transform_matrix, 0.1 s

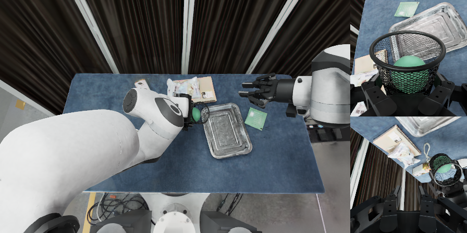R 535 -243 271, 37 73 -58, -90 44 -1, 30. L 494 -57 140, 23 -56 -79, -95 3 -30, 82. Camera 187 -10 854, 38 2 -92, 2 -100 -2
right matrix: -0.245 -0.897 0.369 0.535 -0.524 0.442 0.728 -0.243 -0.816 -0.015 -0.578 0.271; gripper: 0.030
left matrix: -0.194 -0.954 0.227 0.494 -0.825 0.033 -0.564 -0.057 0.531 -0.297 -0.794 0.140; gripper: 0.082

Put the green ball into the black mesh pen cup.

right matrix: -0.254 -0.895 0.366 0.543 -0.518 0.445 0.730 -0.246 -0.817 -0.004 -0.577 0.274
left matrix: -0.172 -0.972 0.157 0.445 -0.744 0.024 -0.667 -0.059 0.645 -0.232 -0.728 0.135; gripper: 0.043
